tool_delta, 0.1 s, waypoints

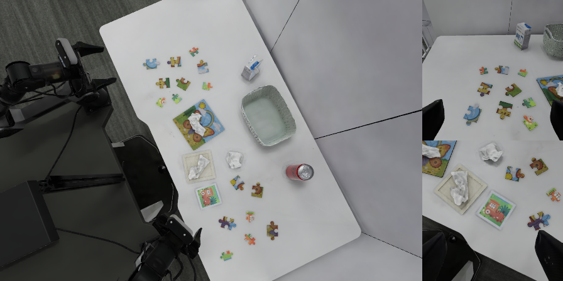R -69 799 -147, 37 81 45, 78 -1 -63, 84. L -319 781 326, 81 47 35, 40 -1 -92, 100. Camera 1032, 1 99 12, 100 -1 0

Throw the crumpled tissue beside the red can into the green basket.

R527474546505479496499
